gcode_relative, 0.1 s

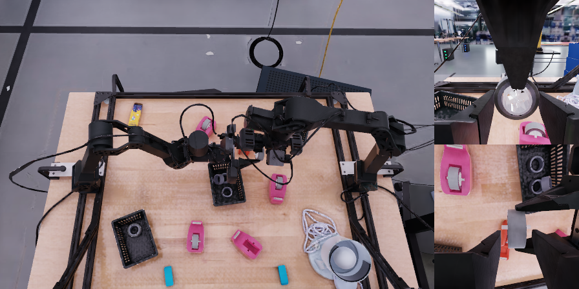R 52 -103 202, 0 18 -98, 2 98 18, 28. L 50 -86 178, -2 -100 0, -100 2 0, 42. Camera -302 61 1060, 40 -3 -92, -1 -100 3

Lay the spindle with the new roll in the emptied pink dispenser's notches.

T1 G91 G1 X0.0 Y0.1 Z-1.4 A0.0 B0.0 C0.0 S29.0
T2 G91 G1 X0.0 Y0.0 Z0.0 A0.0 B0.0 C0.0 S0.0
